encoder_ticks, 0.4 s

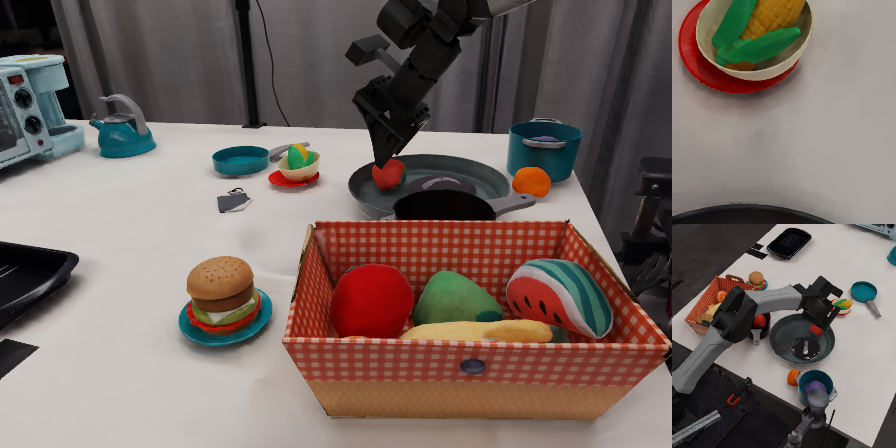R joints -15 146 122 -30 -5 -7, 581 -141 64, 60 -7 -80, -10 -99 0, 66. Camera 379 531 318, 37 -80 -48, -92 -39 -5
1882,3705,3441,1704,1991,1968,66

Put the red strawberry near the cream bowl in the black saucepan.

1890,3730,3451,1689,2001,1970,66
